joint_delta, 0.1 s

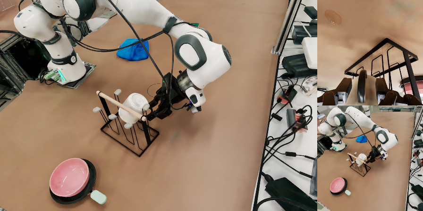R joints 4 60 -14 -58 -13 76 -29, 563 -152 91, -68 -34 -65, 43 -90 1, 42. Camera 878 -593 739, -34 56 -75, 91 41 -11

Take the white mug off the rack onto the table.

R502530496532494471497499
